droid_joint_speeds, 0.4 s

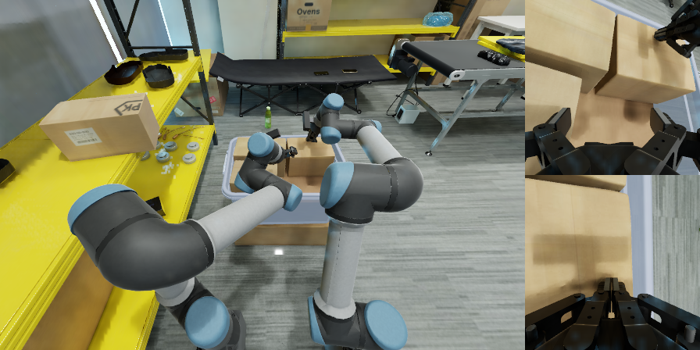R joints -185 -59 72 -125 -78 -94, 800 -137 565, 39 18 -91, 92 -1 39, 1. L joints -217 -90 114 -156 -83 -46, 573 14 622, 59 -31 -74, 5 -91 42, 85. Camera -120 77 1240, 69 3 -72, 2 -100 -2

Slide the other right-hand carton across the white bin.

[-0.02, -0.25, 0.37, -0.12, 0.01, -0.02, 1.00, 0.00, 0.00, 0.00, 0.00, 0.00, 0.00, 0.00]
